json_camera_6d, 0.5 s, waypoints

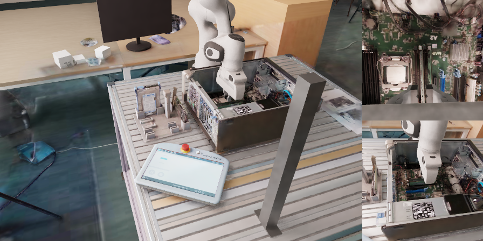R 216 -107 1346, -5 85 53, 34 51 -79, 12. Camera 812, 0 -80 -60
{"arm": {"position": [0.216, -0.107, 1.346], "rotation": [0.941, -0.143, 0.307, 0.335, 0.515, -0.789], "gripper": 0.012}}

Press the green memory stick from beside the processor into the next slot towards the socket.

{"arm": {"position": [0.216, -0.101, 1.348], "rotation": [0.944, -0.144, 0.297, 0.328, 0.516, -0.791], "gripper": 0.012}}
